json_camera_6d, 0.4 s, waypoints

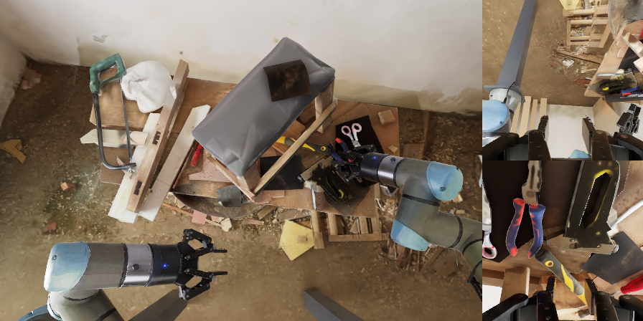R 296 -4 876, -43 -16 89, -70 68 -21, 36. L -45 225 640, 79 17 59, 1 -96 27, 41. Camera 977, 0 -27 -96
{"right": {"position": [0.296, -0.004, 0.876], "rotation": [0.574, 0.712, 0.405, -0.697, 0.684, -0.215], "gripper": 0.036}, "left": {"position": [-0.045, 0.225, 0.640], "rotation": [-0.613, 0.210, 0.762, 0.009, -0.962, 0.272], "gripper": 0.041}}

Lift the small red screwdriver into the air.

{"right": {"position": [0.174, 0.133, 0.768], "rotation": [0.800, 0.419, 0.430, -0.339, 0.906, -0.254], "gripper": 0.035}, "left": {"position": [-0.045, 0.225, 0.640], "rotation": [-0.612, 0.209, 0.762, 0.011, -0.962, 0.273], "gripper": 0.042}}
